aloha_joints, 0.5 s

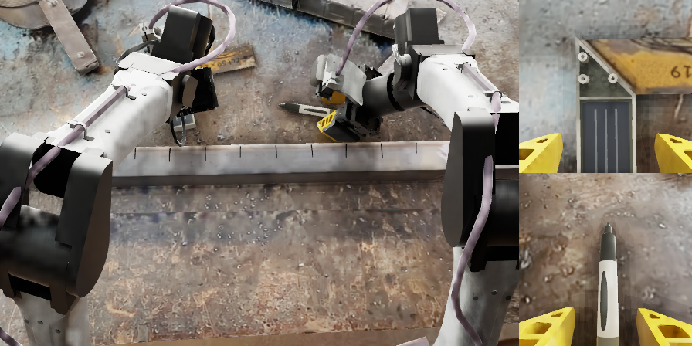R joints 1 127 86 -38 -43 -73, 438 -108 16, 13 69 -71, 98 -19 -1, 40. L joints -17 119 82 -30 -13 -27, 464 129 27, 44 11 -89, 21 -98 -1, 61. Camera 15 -4 857, 36 0 -93, 0 -100 -1
[-0.301, 2.074, 1.433, -0.526, -0.227, -0.463, 0.65, 0.021, 2.208, 1.493, -0.665, -0.751, -1.276, 0.43]

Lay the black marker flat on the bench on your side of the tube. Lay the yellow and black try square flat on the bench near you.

[-0.301, 2.073, 1.421, -0.518, -0.225, -0.468, 0.22, 0.019, 2.222, 1.505, -0.671, -0.758, -1.287, 0.00]
